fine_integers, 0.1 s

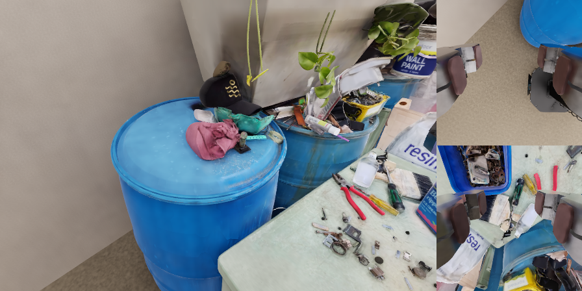R 520 -639 253, 5 -3 -100, 15 99 -2, 91. L 267 511 272, 29 -2 -96, 0 -100 2, 102. Base. Camera 56 -1 578, 83 0 -56, 0 -100 0
51953,-63851,25332,2271,30770,-420,9091,26663,51083,27155,30904,77,4661,10200,0,0,0

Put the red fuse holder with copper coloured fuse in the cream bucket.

51110,-62940,25517,2276,30897,-416,9438,26684,51056,27163,30897,82,4685,10200,0,0,5
